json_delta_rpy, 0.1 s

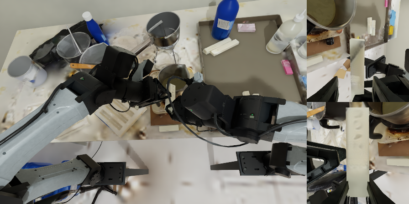R 171 8 234, 41 61 -68, -9 -71 -69, 23. L 211 33 248, 8 -71 -70, -9 -71 70, 45. Camera -8 8 727, 39 10 -92, -5 -99 -14

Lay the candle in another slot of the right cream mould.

{"right": {"grip": 0.10}, "left": {"position": {"x": -0.3, "y": -1.9, "z": -1.1}}}
